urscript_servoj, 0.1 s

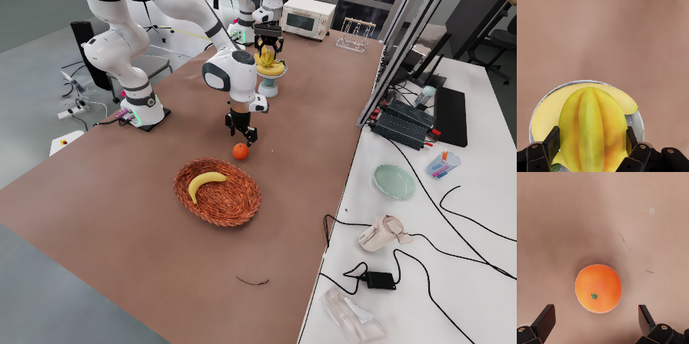R joints 1 13 0 -132 -1 144 -75, 524 -522 102, 0 0 -100, 98 -22 0, 89. L joints -57 30 2 -85 0 114 21, 414 -37 223, 0 1 -100, -96 -26 0, 71. Camera 837 -1081 768, -21 54 -81, 90 44 6
servoj([0.0110, 0.2183, -0.0053, -2.2999, -0.0123, 2.5096, -1.3147]) # right
rq_move(0) # right
servoj([-0.9933, 0.5187, 0.0262, -1.4823, 0.0062, 1.9896, 0.3582]) # left
rq_move(53) # left

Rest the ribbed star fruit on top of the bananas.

servoj([-0.9926, 0.5189, 0.0259, -1.4895, 0.0058, 1.9953, 0.3604]) # left
rq_move(102) # left
